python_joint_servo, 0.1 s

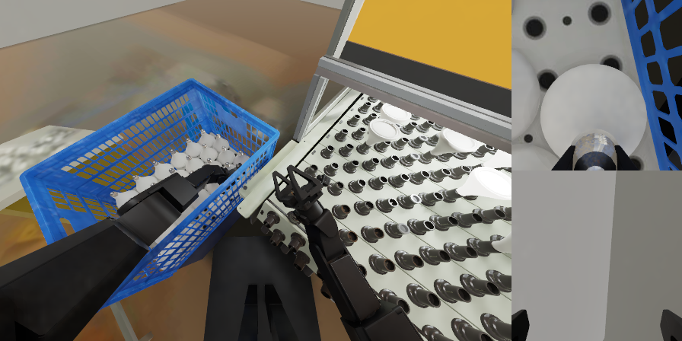R joints 22 7 18 -110 -100 27 23, 391 -49 259, 70 57 43, 33 28 -90, 83. L joints 31 -14 -49 34 15 -32 -26, 552 144 -139, 19 -30 -94, -83 -56 1, 23. Torso joints 52. Base. Camera 217 24 587, 49 -1 -87, -2 -100 0
right.servo_j([0.390, 0.116, 0.307, -1.913, -1.738, 0.473, 0.403])
right.gripper.move(0.083)
left.servo_j([0.540, -0.240, -0.863, 0.600, 0.254, -0.554, -0.458])
left.gripper.move(0.023)
torso.move(0.052)
base.move(0.000, 0.000, 0.000)

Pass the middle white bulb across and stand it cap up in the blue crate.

right.gripper.move(0.084)
left.servo_j([0.543, -0.237, -0.864, 0.586, 0.253, -0.552, -0.459])
left.gripper.move(0.000)
